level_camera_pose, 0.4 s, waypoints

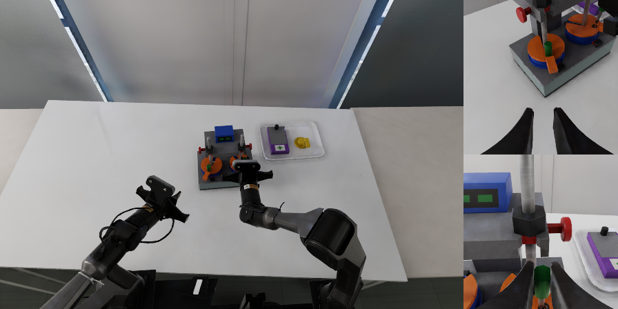R 54 803 499, -6 27 96, 100 1 6, 14. L -162 762 357, 35 57 74, 86 11 -49, 20. Camera 960, 1 84 55, 100 -1 0
R514701375494527596600501506014 L460690339535557574586511451020

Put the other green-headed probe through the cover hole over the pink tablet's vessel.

R514702376494529596600501506000 L460690339535557575587511451020
